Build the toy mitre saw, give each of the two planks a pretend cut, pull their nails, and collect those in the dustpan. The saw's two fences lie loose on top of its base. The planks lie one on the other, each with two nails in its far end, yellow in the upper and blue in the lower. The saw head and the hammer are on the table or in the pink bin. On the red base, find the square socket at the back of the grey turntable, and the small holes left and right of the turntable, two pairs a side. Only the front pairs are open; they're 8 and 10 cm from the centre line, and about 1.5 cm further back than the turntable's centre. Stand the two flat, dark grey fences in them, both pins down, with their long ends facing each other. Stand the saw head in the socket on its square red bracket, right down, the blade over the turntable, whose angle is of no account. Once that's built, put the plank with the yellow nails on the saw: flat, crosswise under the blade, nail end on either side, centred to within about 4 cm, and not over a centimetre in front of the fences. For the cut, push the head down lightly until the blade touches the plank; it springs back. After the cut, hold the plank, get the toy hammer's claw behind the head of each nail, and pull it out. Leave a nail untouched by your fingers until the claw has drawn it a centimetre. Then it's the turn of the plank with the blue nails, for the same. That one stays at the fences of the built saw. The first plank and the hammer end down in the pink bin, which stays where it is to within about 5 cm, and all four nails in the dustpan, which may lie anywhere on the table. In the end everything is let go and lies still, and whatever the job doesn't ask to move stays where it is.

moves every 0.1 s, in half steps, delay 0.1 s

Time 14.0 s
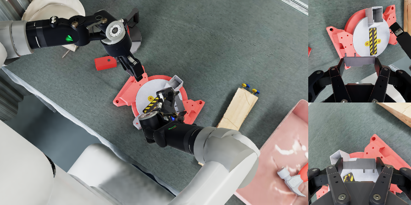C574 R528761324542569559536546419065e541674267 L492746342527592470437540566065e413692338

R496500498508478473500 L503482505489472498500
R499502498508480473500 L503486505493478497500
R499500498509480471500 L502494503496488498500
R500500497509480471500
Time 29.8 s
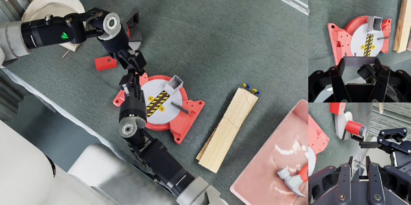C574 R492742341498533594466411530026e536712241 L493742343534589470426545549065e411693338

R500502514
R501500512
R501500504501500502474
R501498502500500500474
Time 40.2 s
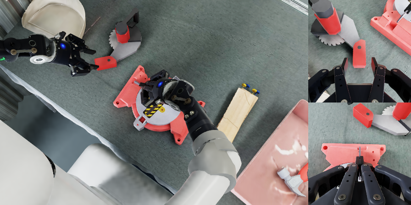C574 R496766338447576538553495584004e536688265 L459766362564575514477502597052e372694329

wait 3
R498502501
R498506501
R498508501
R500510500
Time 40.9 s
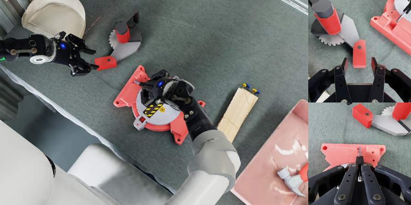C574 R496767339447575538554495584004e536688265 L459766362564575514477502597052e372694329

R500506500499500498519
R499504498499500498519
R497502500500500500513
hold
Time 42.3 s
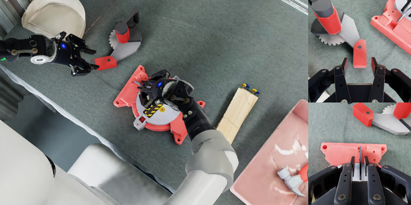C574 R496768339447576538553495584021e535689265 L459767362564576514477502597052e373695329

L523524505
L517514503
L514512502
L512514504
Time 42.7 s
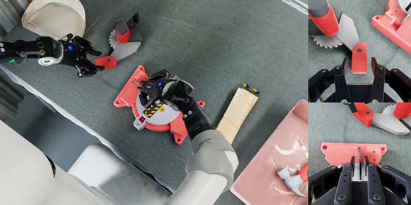C574 R496768339447576538553495584021e535689265 L463771363564575514477502597052e377698329

L516512501
L514510502
L508506501
L507506503
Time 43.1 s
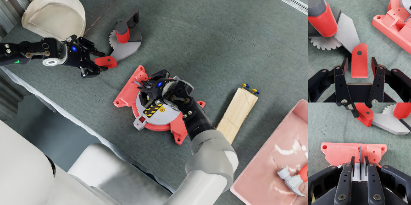C574 R496768339447576538553495584021e535689265 L465774363564575514477502597052e380700329

L510508503
L511508502
L508506501
L506504501500502500460
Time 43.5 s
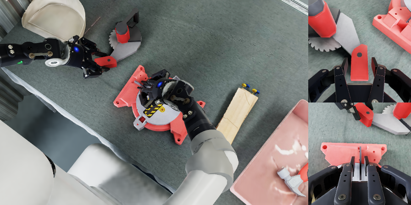C574 R496768339447576538553495584021e535689265 L466775364564575514477502597052e382701329

L503500500500502500460
L501498502500500500461
L501500502500500500468
L503500500500500500468
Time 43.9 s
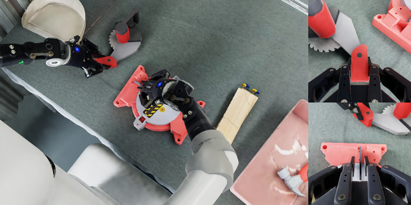C574 R496768339447576538553495584021e536689265 L467776363564576513478502597032e383701329

L501498502500500500468
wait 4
R507482495 L503484500
R511466492 L503470500
R517452493502506503500 L504460502508500497490
R513448494503510508500 L504456502513502498490
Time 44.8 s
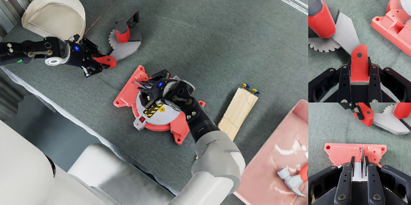C574 R496764337447575538554496584021e539687263 L467772363564576514478501598032e381700329

R508452490503518515506 L505462497522504499490
R503458490504522519506 L505466497530506501490
R501466487503524522508 L506472491532508500490
R498468487505528524506 L508474490533506501490
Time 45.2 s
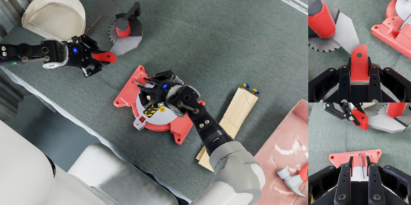C574 R497754336444568548565500576027e547684256 L468765363564572525481483597032e377697329

R497468485505528524508 L508474490534506500490
R494468485505526524505 L508474487534508500490
R494468485505528524508 L506476488534508500490
R494470485505528524506 L508474490534508500490
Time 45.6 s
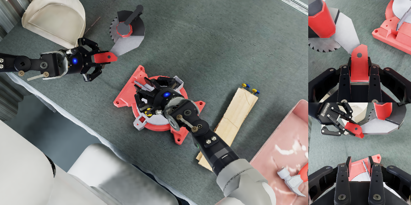C574 R495747334445556562579510561036e553687247 L469759361565564540486458590032e375697329

R494470485505526524510 L506476491534506503490
R495468486505526524507 L508474490534506500490
R495468486505528524510 L511474488534508500490
R494470485503528525507 L510474486534508500490
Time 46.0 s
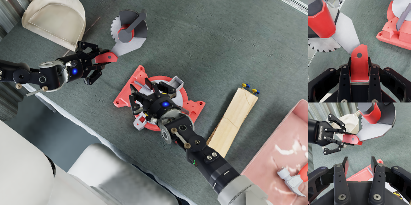C574 R494740332450544575587523544047e555692239 L470754359567553553492435575032e375698328

R494470485503526525510 L509472489534508500490e499514488
R495470486505526524507 L509474489534508500490e499516488
R494470485505526524509 L509474489534506500490
R492470486505526524506 L509474489534506500490
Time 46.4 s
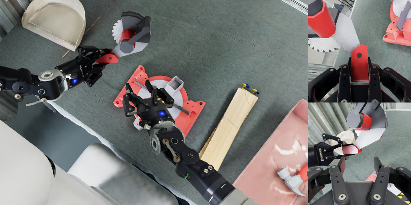C574 R493733329460533585589537527059e554697233 L472749357569538561497417555032e375700326

R492470486505528524506 L510474486532508500490
R492468486506528525500 L509476489533508501490
R490468485504526527500 L506476491534508500490
R490470485503526525500 L508474490534506500490
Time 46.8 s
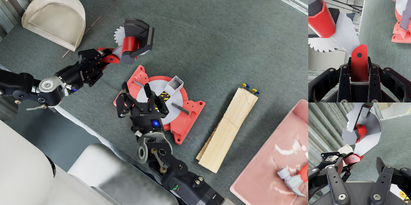C574 R492727327474524594585552510065e549705228 L473744355573522565500405532032e376701326

R488468486506526525500 L506476491534506500490
R488468486506526525500 L508476490532508500490
R489474495503522522500 L505482494526504502490
R491478504504520519500 L505484494523504501490
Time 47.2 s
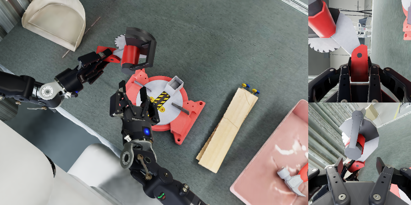C574 R491720325490517598575566496066e542713225 L475739353576506565502400507032e377702325

R494486509502512513500 L505490497512502499490
R494494509501504509500
R499496513502504503500
R499498513500504503500
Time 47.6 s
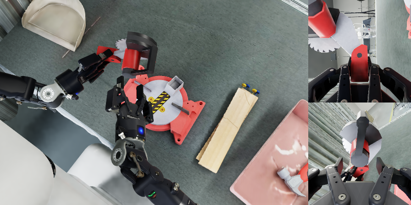C574 R490718327497515599569572491066e536717226 L475738352577502564502400500032e377703325

R500498510
R501498504
hold
hold
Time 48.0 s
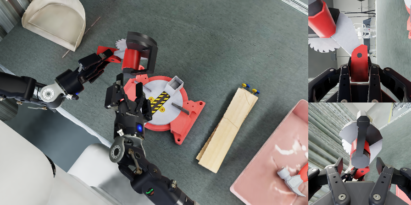C574 R490718328498516599568572490066e534718227 L475737352577502564502400500032e377703325

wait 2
R502500510
R502502520
R501500529
R499500530
R499500520
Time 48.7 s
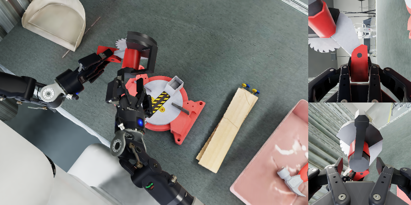C574 R490719332498516599568572490066e534718230 L475737352577501564502400500032e377703325

R499500516
R500502517
R500500517
R500500514
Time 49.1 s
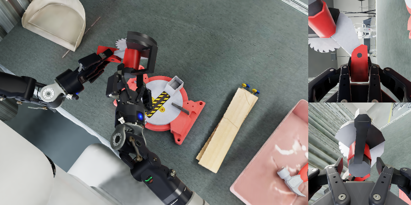C574 R490719336498516599568572490066e533717232 L475737352577501564502400500032e377703325

R499500513
R499500513
R499500513
R500500510
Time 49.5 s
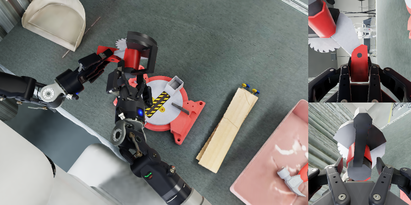C574 R490719338498516599568572490066e532717234 L475737352577501564502400500032e377703325

R499498506501498502460
R498498501501498502460
R503500500500500500460
R502500499500500500460
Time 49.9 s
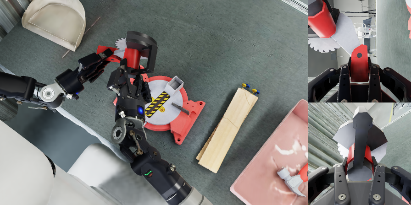C574 R490719339497515599568573491045e532717235 L475737352577501564502400500032e377703325

R500500500500500500460
R500500500500500500460
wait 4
L500502500500502500518
L500502500500502500518
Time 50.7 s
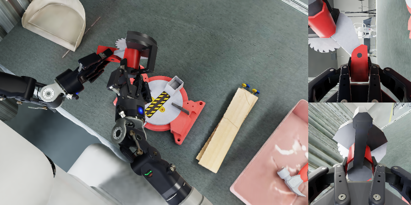C574 R490719339497516599568573490045e532717235 L475737352577501564502400500033e377703325

L499500498500500500515
hold
hold
hold
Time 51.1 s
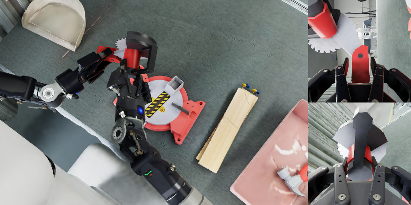C574 R490720339497516599568573490045e532717235 L475737352577501564501400500049e377703325

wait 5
L485500489
L469500477
R508502497503496490490 L460502472496500501500
R514502492506492481490 L459500470494500502500
R522504489508488473490 L469496480485498503500
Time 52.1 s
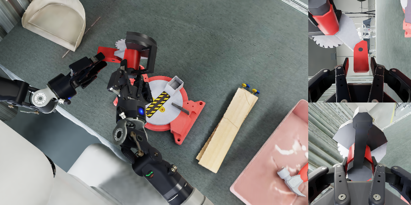C574 R491720339496514599571570493045e534716234 L469737347577502564502400501049e373701324

R521504488510486469490 L479494491476498505500
R525506487509486467490 L490488502471498504492
R525506487509484467490 L498484511466498504492
R528506488510486466490 L502480513466498504490
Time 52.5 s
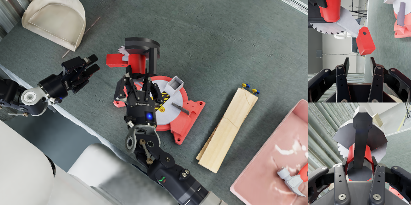C574 R494721336487509599585552506045e543710232 L465736346575518563505402521045e367695325

R526506489510486466490 L502478516466496504494
R525506487510486469490 L502478516466496504490
R528506488510486469490 L503476515468498503493
R528506488510486466490 L502478516467498501489
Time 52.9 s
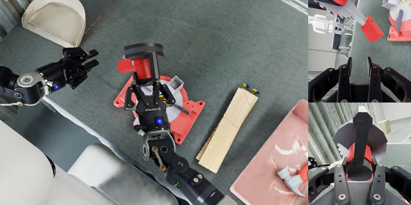C574 R499722333477505597593529520045e551703230 L465733348573538557509412547033e365688328

R528504488510486466490 L502478516465496503492
R526504489510486469490 L502478516466496504487
R529504489511486468490 L504474517468498503491e493478505
R529504489510486466490 L503476518468498503488e495480503
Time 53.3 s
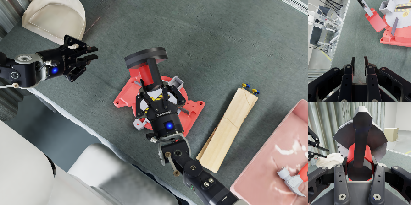C574 R503723329467504594594504533045e556696228 L465729351570555546510429570019e364681331

R529506489510488466490 L502480516466496504492
R529504489511488468490 L501478519468496503493
R528504488510486469490 L502476520468496503500
R529504489511486468490 L501478519466496504493
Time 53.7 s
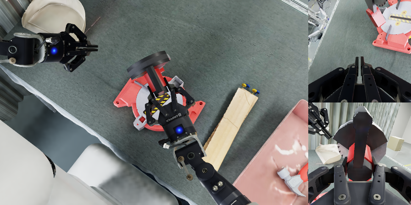C574 R508725326458506590588478543045e560690226 L465726353566568530511451586005e364677332

R529504489511488468490 L502478520466496504500
R527504490510488469490 L502478520468494503500
R527502490511486468490 L504478519468494503500
R529502489511488468490 L504480517466496504500
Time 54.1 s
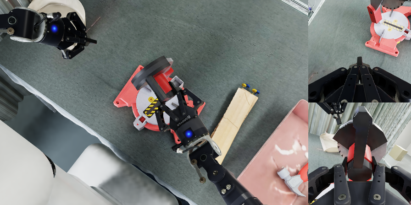C574 R513726323449510586574455549045e563685225 L465722356563577513510476597000e366674334

R529504489511488468490 L504480517468496503500
R526508492509488471490 L503482515477498502500
R521508495507492478490 L504486512483498500500
R518508497506496484490 L503490508486498500500
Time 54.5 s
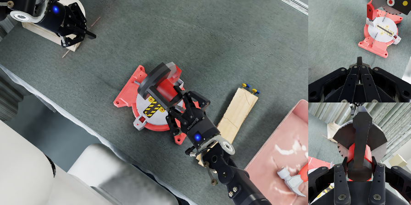C574 R517728320443516581557436552045e564681225 L465719358560580497509498600000e370673337

R512508499504498492490 L503494505493498500500
R508508501504500495490 L505496504
R506510501502500496490 L504498502
R503510500502498496490
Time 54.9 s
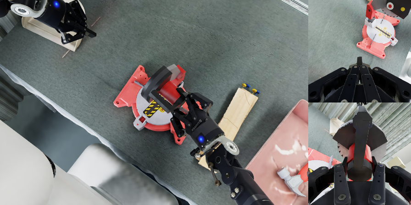C574 R519730320443518580551431552045e564681225 L465719359560580494508502600000e371673337

R503510500
R502506503
hold
hold
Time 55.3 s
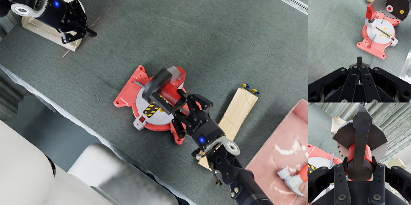C574 R520732320442519579549430552045e564681225 L465719359560580494508502600000e371673337

hold
hold
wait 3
R500504500
R497508500
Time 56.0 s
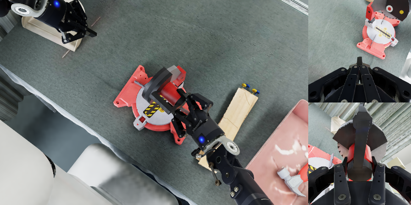C574 R520732320443518580550430552045e564682226 L465718359560580494508502600000e371673337

R497512500
R497516500
R497516500
R496516498
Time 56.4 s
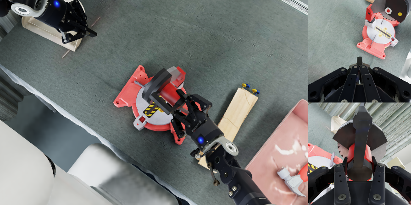C574 R519735320443518580550430551045e563683226 L465718359560580494508502600000e371673337

R498510497
R498510497
R499512498
R499512498
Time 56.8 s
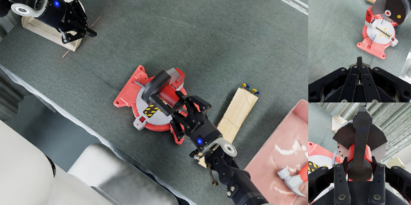C574 R519737320443518580550430551045e563684227 L465718359560580494508502600000e371673337

R499510498
R500510500
R500508500
R502504499
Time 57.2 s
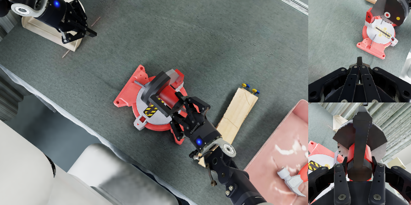C574 R519738320442518580550430552045e562686227 L465718359560580494507502600000e371673337

hold
hold
R502504499499498498490
R502506499
R500506500
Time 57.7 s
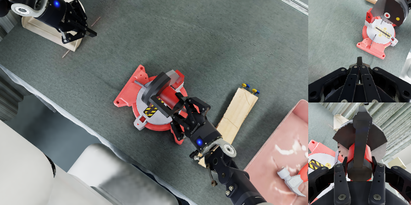C574 R519739319442519579549430552045e562686227 L465718359560580494507502600000e371673337

R500506500498498501490
R500508500
R500508500
R499506498
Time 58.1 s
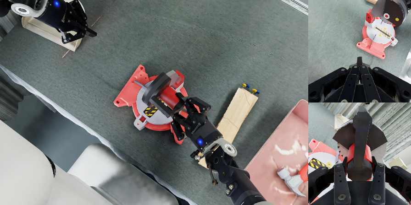C574 R519740320441519579549431553045e562686228 L465718359560580494507502600000e371673337

hold
hold
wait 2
R498504501
R498506501
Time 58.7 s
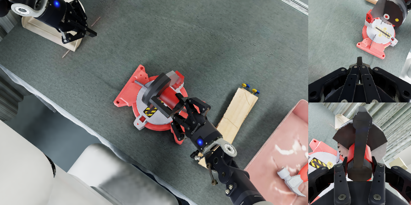C574 R519741320441519579549431553045e561687228 L465718359560580494507502600000e371673337

R498510501503502500490
R500512500
R499508498
R498504501
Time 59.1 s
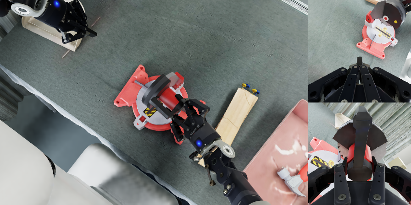C574 R519743319442518579550430552045e560688229 L465718359560580494507502600000e371673337

R500506503
R498504501
hold
hold
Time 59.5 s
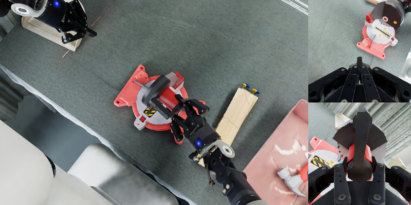C574 R519744320442518579549430552045e560689229 L465718359560580494507502600000e371673337

hold
R500500500499500498519
R500500500500500500519
R502500499500500500516
hold
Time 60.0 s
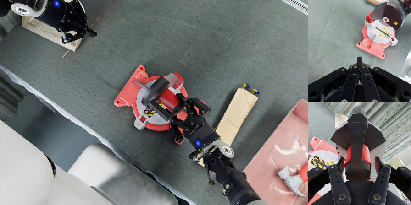C574 R519744320442518579549430552061e560689229 L465718359560580494507502600000e371673337

hold
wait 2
R511498485
R523494469
R533492457
